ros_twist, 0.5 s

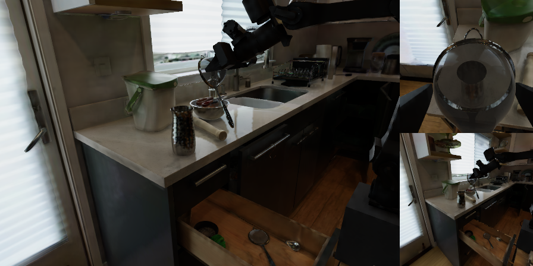R 449 83 297, 85 17 -50, 16 -98 -7, 80. Camera -7 651 379, 64 -68 -36, -74 -67 -3

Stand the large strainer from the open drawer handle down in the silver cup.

twist: {linear: {x: 0.152, y: 0.024, z: 0.119}, angular: {x: 0.00, y: -0.39, z: 0.10}}
gripper: {position: 0.075}
